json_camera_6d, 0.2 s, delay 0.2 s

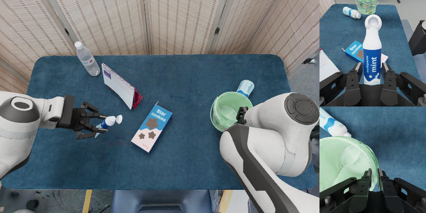R 286 79 699, 1 23 97, 3 97 -23, 12. L -209 64 705, 78 22 59, 3 92 -39, 37. Camera 896, -2 -38 -92
{"right": {"position": [0.286, 0.079, 0.699], "rotation": [0.999, -0.035, 0.000, 0.034, 0.972, -0.231], "gripper": 0.012}, "left": {"position": [-0.209, 0.064, 0.705], "rotation": [0.628, -0.317, -0.711, 0.028, 0.922, -0.386], "gripper": 0.037}}

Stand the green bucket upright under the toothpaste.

{"right": {"position": [0.180, 0.108, 0.723], "rotation": [1.000, -0.031, -0.001, 0.030, 0.973, -0.229], "gripper": 0.000}, "left": {"position": [-0.209, 0.064, 0.705], "rotation": [0.628, -0.317, -0.711, 0.028, 0.922, -0.386], "gripper": 0.000}}
